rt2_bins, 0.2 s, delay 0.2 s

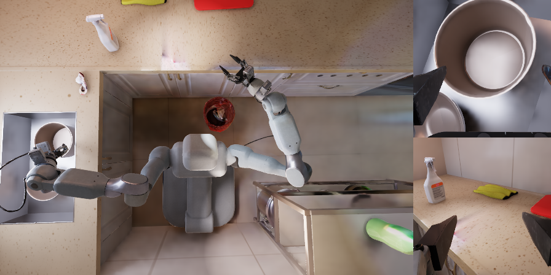R 444 -131 996, 70 71 -8, 71 -70 0, 71. L 70 734 848, 43 41 -80, 35 -90 -27, 94. Camera 20 8 1942, 8 -4 -100, -3 -100 4

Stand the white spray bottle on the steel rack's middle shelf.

0 128 128 128 128 128 128 78 149 119 131 129 113 123 17
